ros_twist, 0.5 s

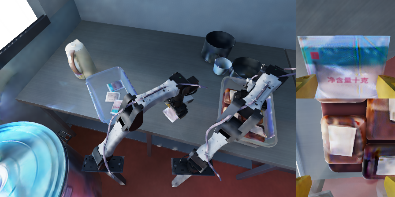R 248 -473 198, 5 -5 -100, -29 -96 3, 83. L 260 -142 121, 2 -3 -100, -80 -60 0, 65. Camera -179 -20 890, 56 3 -83, 3 -100 -1

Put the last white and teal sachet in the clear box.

right_twist: {linear: {x: 0.000, y: 0.000, z: 0.000}, angular: {x: 0.00, y: 0.00, z: 0.00}}
right_gripper: {position: 0.083}
left_twist: {linear: {x: 0.054, y: 0.119, z: 0.056}, angular: {x: 0.01, y: -0.03, z: 0.25}}
left_gripper: {position: 0.061}
